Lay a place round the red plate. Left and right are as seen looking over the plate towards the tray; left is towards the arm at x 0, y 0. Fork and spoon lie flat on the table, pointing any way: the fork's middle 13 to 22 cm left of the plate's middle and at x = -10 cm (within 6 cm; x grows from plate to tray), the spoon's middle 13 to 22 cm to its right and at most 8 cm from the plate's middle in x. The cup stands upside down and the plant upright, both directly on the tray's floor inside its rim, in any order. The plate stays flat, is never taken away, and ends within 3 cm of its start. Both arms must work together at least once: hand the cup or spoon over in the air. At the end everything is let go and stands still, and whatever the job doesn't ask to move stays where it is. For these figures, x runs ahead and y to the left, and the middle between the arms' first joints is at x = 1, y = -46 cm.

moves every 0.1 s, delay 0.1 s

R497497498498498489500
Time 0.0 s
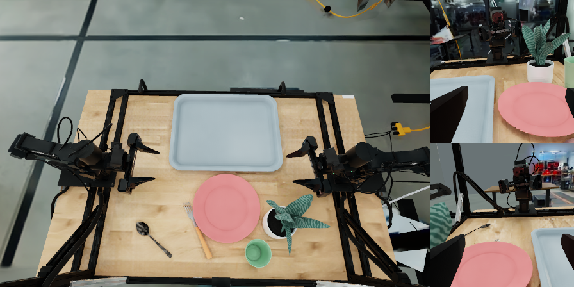C566 R555682307401499490490507599080 L452683310600503493493508401080

R494493495496496478500
R488489493490495467500
R482491492486495459500
R476495493481496456500
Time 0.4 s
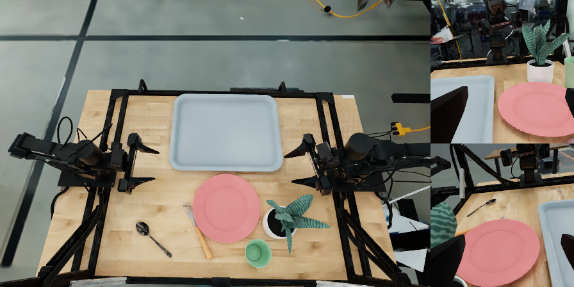C566 R553679306404524485489515598080 L452683310600503493493508401080

R472500494479498456500
R474510495475502456500
R478517495474505457500
R487523494473508458500
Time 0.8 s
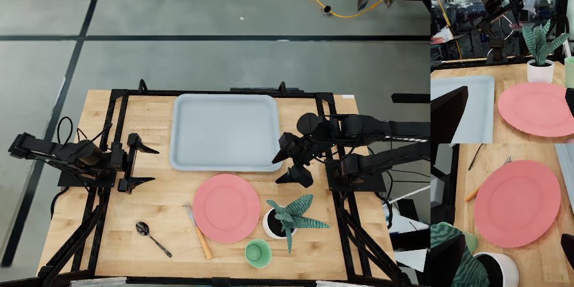C566 R542681303441573466512549586080 L452683310600503493493508401080

R494527492472509458500
R505529489473512458500
R513528487474514458500
R520525483476515457500
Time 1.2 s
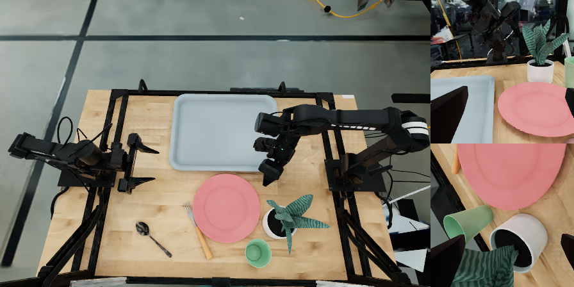C566 R541692299480579442556558560080 L452683310600503493493508401080

R524521482477516457500
R523515482479517457500
R521511483480517457500
R514507488485514465500
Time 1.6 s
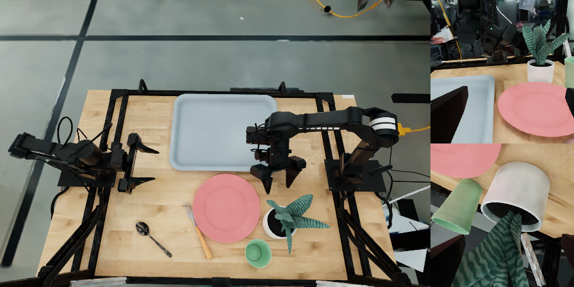C566 R550700292507562422592526528080 L452683310600503493493508401080

R509503491489511472500
R504501496494505486500
R501501499498501495500
R500500500
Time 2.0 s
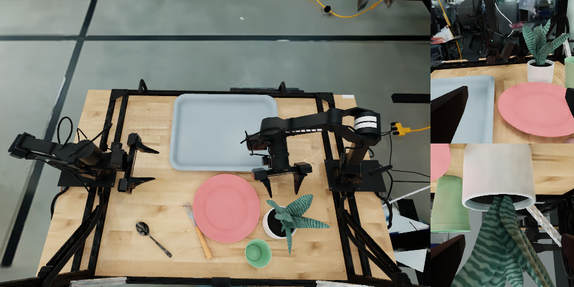C566 R553701289514547413599498514080 L452683310600503493493508401080

hold
hold
hold
R500505485
R500509471
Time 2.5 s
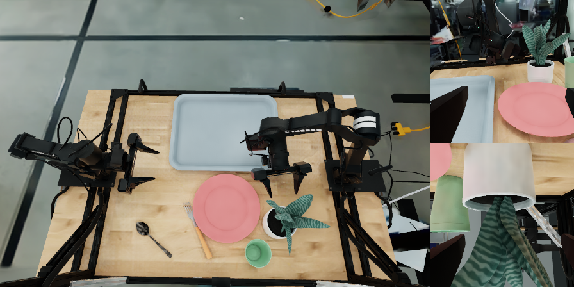C566 R554701289514548413599497515080 L452683310600503493493508401080

R502514464500501500494
R503515464500501500494
R503515468500500500489
R504515471500500500492
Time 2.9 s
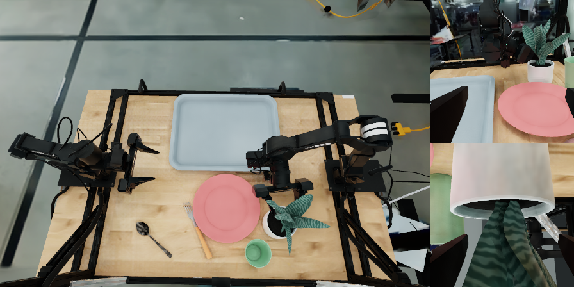C566 R554706275513548413599497514074 L452683310600503493493508401080

R503509484499500500460
R501503494499500500460
R500499500500500500460
R500500500500500500460
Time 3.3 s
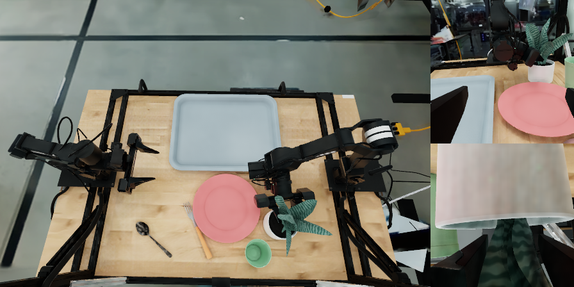C566 R556709269514548413599496514039 L452683310600503493493508401080

R498500500500500501463
R499500500500500501463
R500500500500500501464
hold
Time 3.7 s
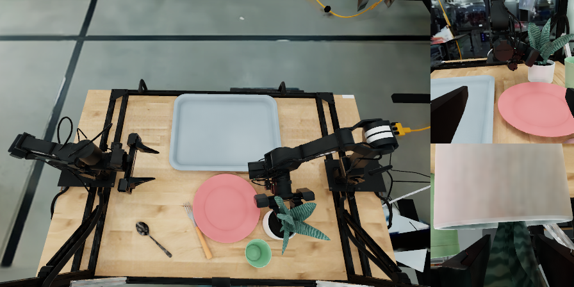C566 R556709269513548413599497513037 L452683310600503493493508401080

hold
hold
hold
R500486503 L501509486499505506494
R499473505 L503519473499510512494
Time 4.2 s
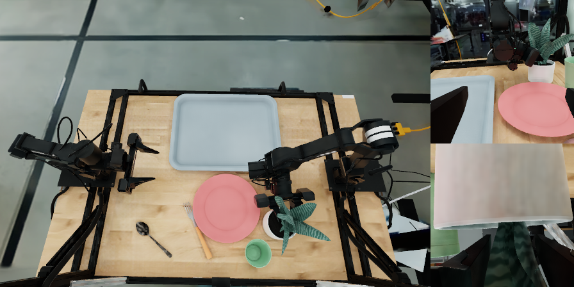C566 R555709270513548413599497514036 L452684309600504492492508401079

R494463517500506500465 L501529458500514518487
R491460527499512500466 L498535451501516521490
R484475544499525501466 L493536446504517522484
R480490554499534500490 L491535446506517522489
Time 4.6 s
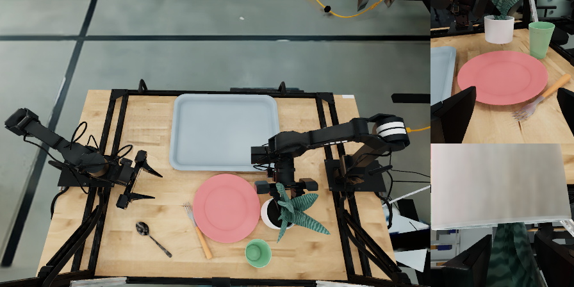C566 R553696278503549413600497502035 L452695292592529473471503404064

R477498561499539499490 L491535445508517521483
R477498561500539500490 L492535446509517521489
R478498560500538501490 L492537448510515519485
R478498561500538501490 L492540450510514518490
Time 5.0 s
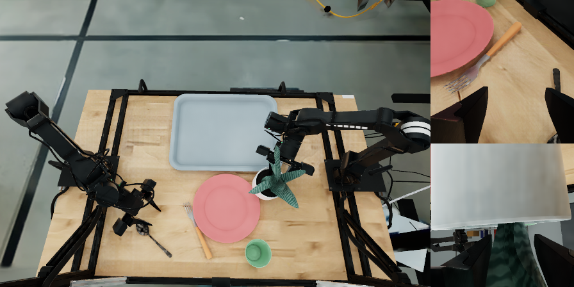C566 R544696302458549424587497450035 L448711271569559459448502415045

R478497562499538501490 L493534462508510514490
R479498563499538501490 L494527474506507510495
R479498563499539500490 L496515487503504505500
R479498563500539500490 L499505496
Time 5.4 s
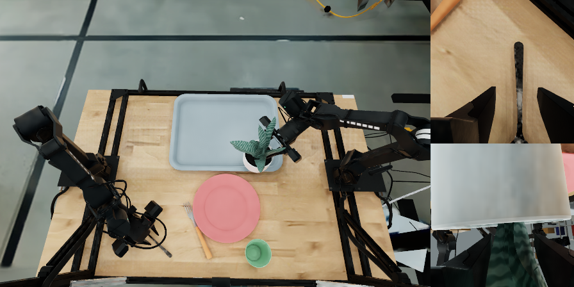C566 R536696324428549452554497416035 L446723257553574458438500422033

R481502557500535501490
R483508551500531501490
R490517530500518501490
R496523512500507501490
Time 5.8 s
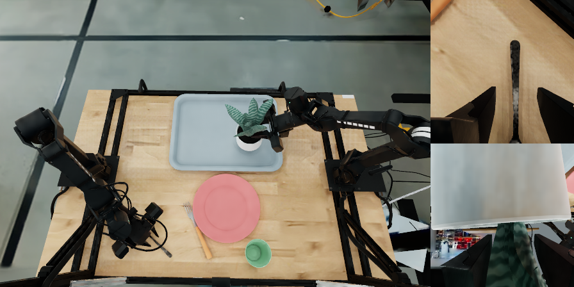C566 R528699349413550495504498400035 L445724256551575458437500423033

R499524501
R499522500
R499510500
R500502500
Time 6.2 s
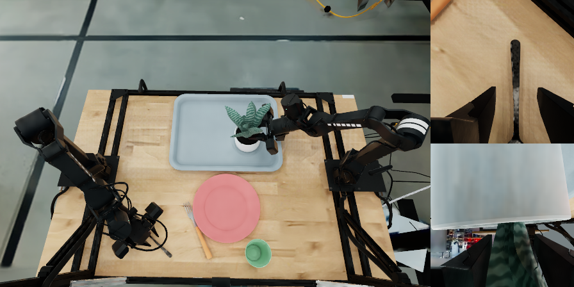C566 R528707350413549498501498400035 L445724256551575458437500422033

hold
hold
R500501499500500499540 L499502500
R500501499500500499540 L499504500
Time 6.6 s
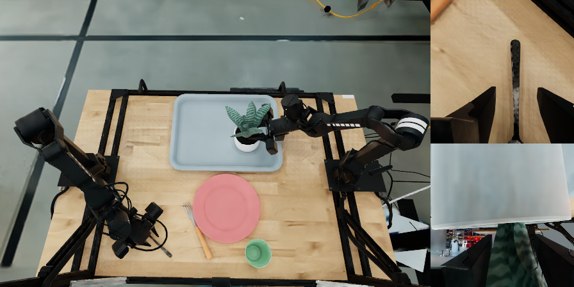C566 R528708350413549498501499400037 L445724256551575458437500422033

R500500499500500500540 L499505500
R500499500500500500521 L500505500
R500500499500500500506 L499505500
L499505500
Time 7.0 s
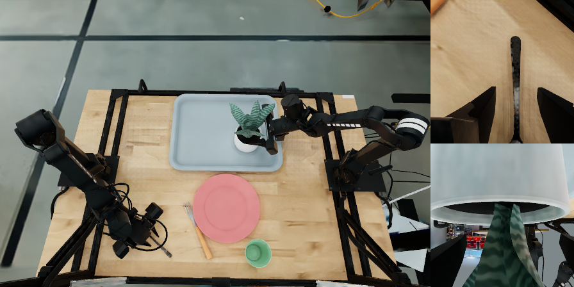C566 R527707350413549499501499400078 L445726257551575458437500423033

L499505500
L500503499
L500504500
L500505500
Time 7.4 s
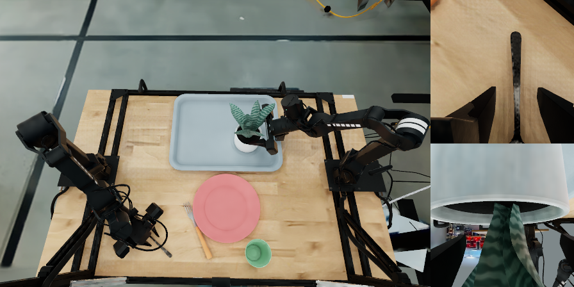C566 R527707350413549499501499400078 L445728257551575458437500423033

L500505500
L500505500
L500505500
L500504500
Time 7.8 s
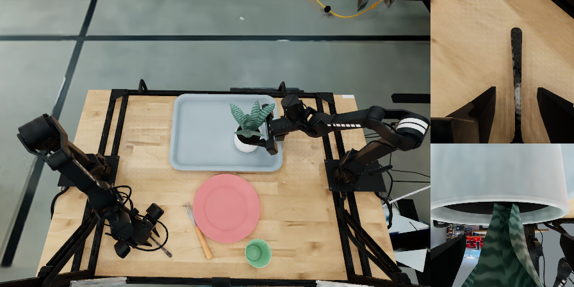C566 R528707350413549499501499400078 L445730257551575458437500423033

L500505500
L500505500
L500506500
L500505500
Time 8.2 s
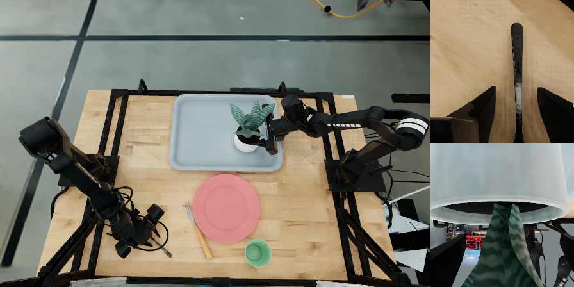C566 R527707350413549499501499400078 L445732257551575458437500423033

L500505500
L500506501
L500500500
R500500500 L500500500500500500500
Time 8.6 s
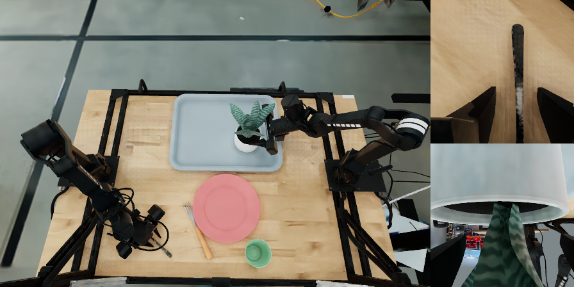C566 R527707350413549499501499400078 L446733256553574457437500422033

hold
hold
L499501501501500501467
L499501501501500501467
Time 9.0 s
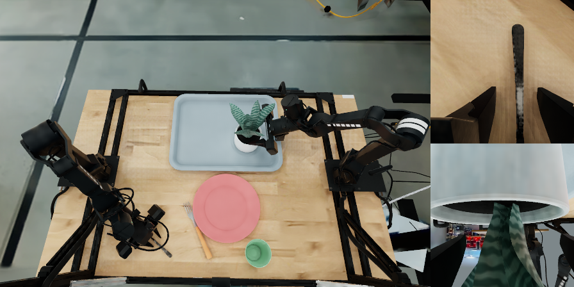C566 R527707350413549499501499400078 L446733256553574458437500422027

L499500500500500500480
L499500500500500500495
L500500500500500500495
L500500501500500500495
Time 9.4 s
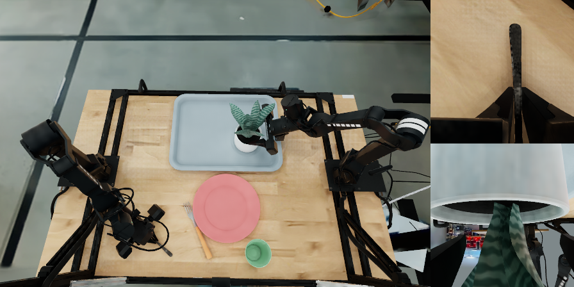C566 R527707350413549499501499400078 L446733256552574458437500422006

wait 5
R514493500 L501482500
R528485501 L503465501
R538481500 L523463515500492500495
R542479500 L543468529499484499495
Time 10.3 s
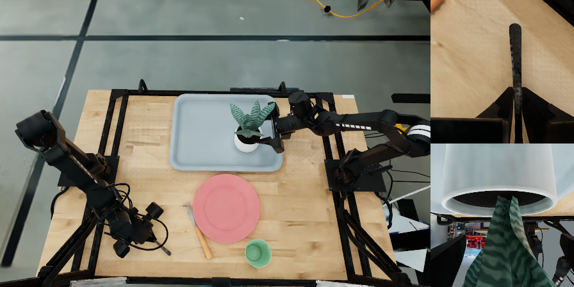C566 R534703351413549499501499400078 L447725258552575459438500421006

R544478499 L553476538499480500495
R544477499501499500500 L555480539500480500495
R533478482514488498500 L556482539500480500495
R522480465527479496500 L556483540500480500495
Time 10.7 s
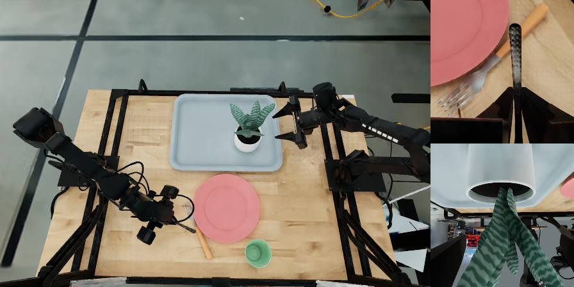C566 R551694350413549498503502400078 L467716273561575474462500408006

R508483453537471495492 L556484540500479499495
R500488449540469494492 L556484540500479499495
R495492453538469493491 L545486532499483500495
R494495459535472493495 L535489525499488500495
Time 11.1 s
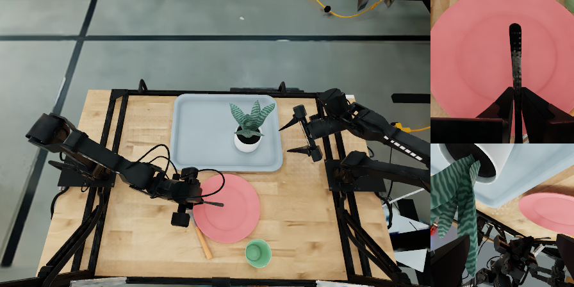C566 R554688332420559490543545422071 L488711289565575493489500401006

R492496463534472495493 L518494512500494499495
R489497465535472496495 L507496503
R483498467538470497493 L501498499
R479500467539467498495
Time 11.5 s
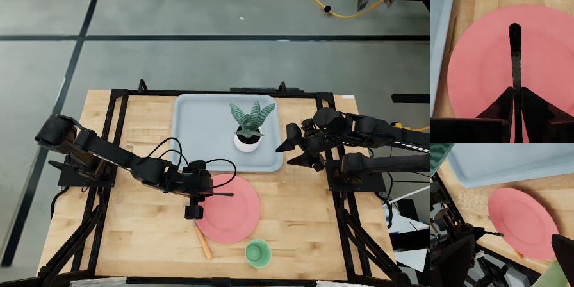C566 R550686316429569490569567474063 L495709293566575498497500400006

R472505469540465499492 L501498500
R467508470540464499494 L502498499
R461513473540463500492
R458516477539463500494 L501498500
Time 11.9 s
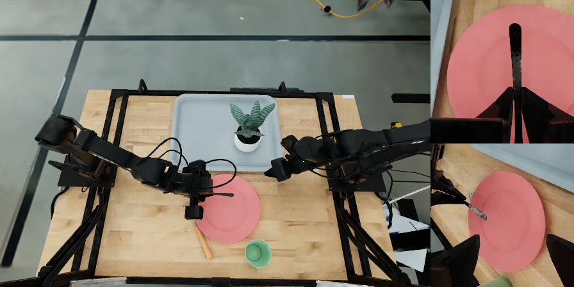C566 R540688305433574495568563538055 L495709293566575498497500400006

R455519480539463500492
R454518482539463500495
R453521484536466500493
R454523486532469500495
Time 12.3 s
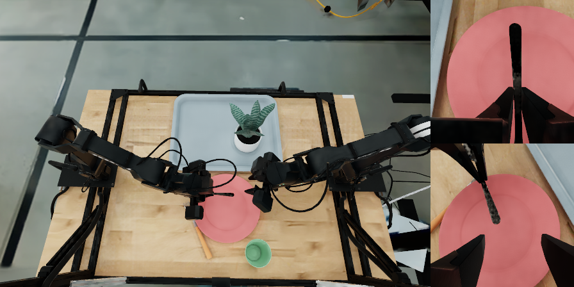C566 R521696296435576502526520594046 L495709293566575498497500400006

R464524492518483500500
R474523497507494500500
R487514500
R496505501
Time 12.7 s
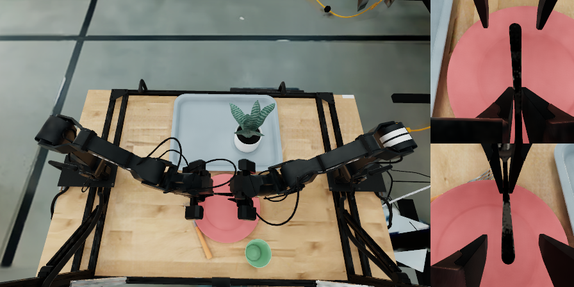C566 R508706294435576504505499600042 L495709293566575498497500400006

hold
hold
R496509497500498500485
R491517495500497500485
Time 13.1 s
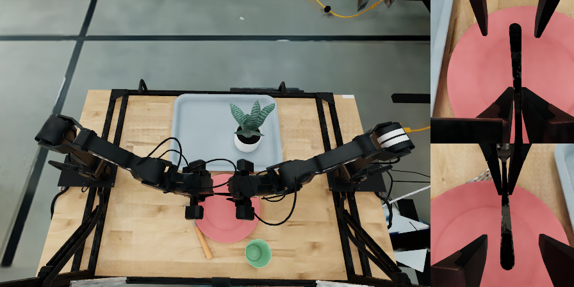C566 R507707294435576504505498600040 L495709293566575498497500400006

R493512497500498500463
R498504500500499499471
R500500500500500500484
R500500500500500500489
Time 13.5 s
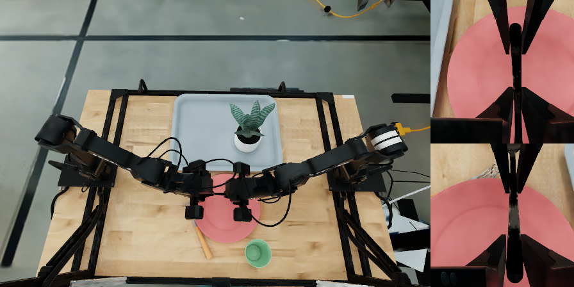C566 R505710293435576503502498600012 L495709293566575498497500400006

R501501500500500500489
R500499500500500500489
hold
hold
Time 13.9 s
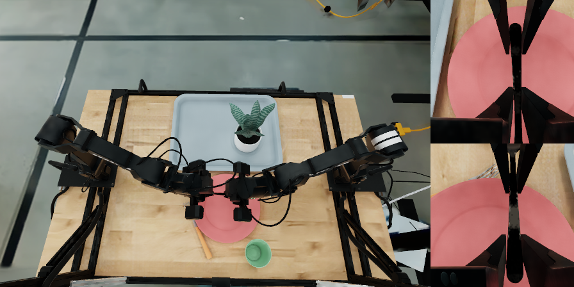C566 R505710293435576503502498600012 L495709294566575498497500400006

hold
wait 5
L500500500500500500527
L500500499500500500527
L500500500500500500521
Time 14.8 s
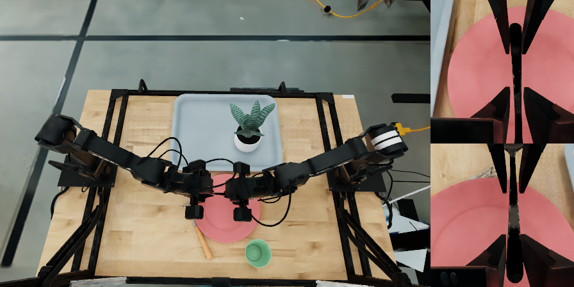C566 R505710293435576503502498600012 L495709293566575498497500400020

hold
hold
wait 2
R513505500500499500490 L491489500
R527510499 L483476500
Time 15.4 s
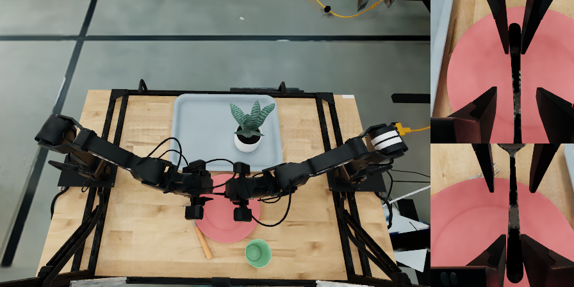C566 R506711293435576503502498600012 L495708293566575498497500400032

R542508499502485495490 L482480480505513507500
R549502500504472491490 L485490462509526514500
R552500500505464490490 L494506447512535517500
R552501500505464490490 L500519444513537518500
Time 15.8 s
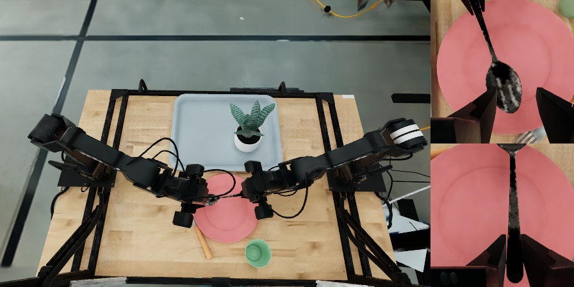C566 R523712293442581490477496597012 L489702284555583491474506404032

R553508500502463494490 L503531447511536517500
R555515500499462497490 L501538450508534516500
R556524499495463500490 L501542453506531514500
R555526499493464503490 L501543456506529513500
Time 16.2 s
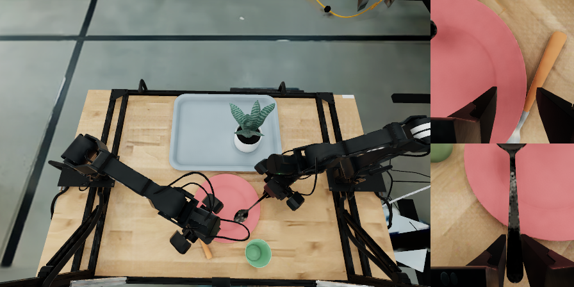C566 R544716293460585465432498573012 L489715263528594482431507428032

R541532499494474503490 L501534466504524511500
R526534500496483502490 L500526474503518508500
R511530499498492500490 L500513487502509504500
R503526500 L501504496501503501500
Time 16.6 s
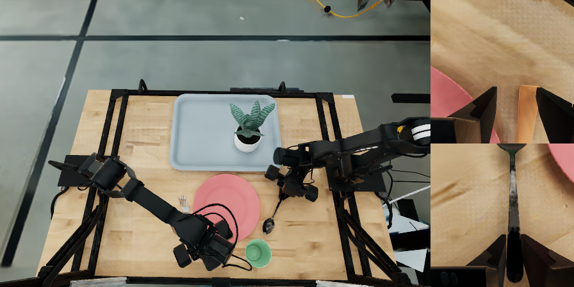C566 R559728293472581448412501547012 L490728250509598482412500452032

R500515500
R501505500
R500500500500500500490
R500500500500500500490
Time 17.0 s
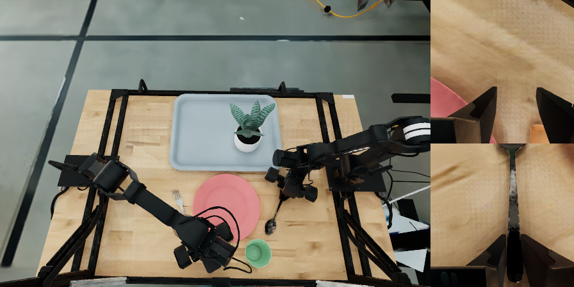C566 R560732293474581448411501546012 L490728250509598483411500453032

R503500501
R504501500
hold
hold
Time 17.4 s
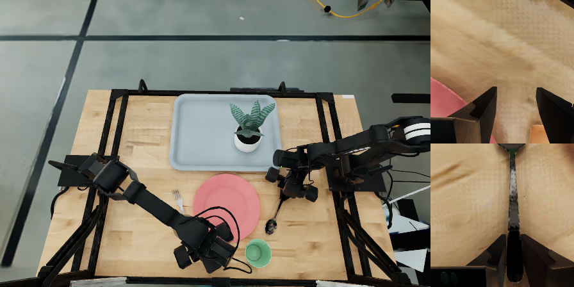C566 R560732293475582448411502546012 L490728250509598483411500454032

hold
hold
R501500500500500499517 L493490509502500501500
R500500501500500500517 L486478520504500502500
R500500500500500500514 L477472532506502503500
